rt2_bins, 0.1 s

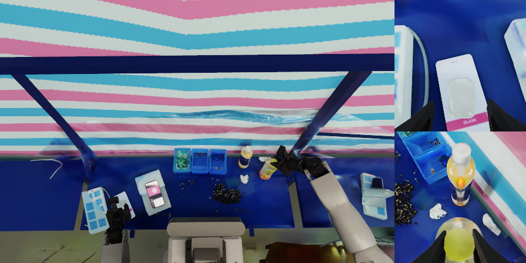R 509 -342 238, 41 58 -70, 82 -57 1, 27. L 337 399 79, 68 17 -71, 24 -97 -1, 54. Camera 63 20 1421, 46 0 -89, -1 -100 0

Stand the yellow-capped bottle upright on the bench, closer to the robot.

0 122 127 128 128 128 128 213 128 128 128 128 128 128 98
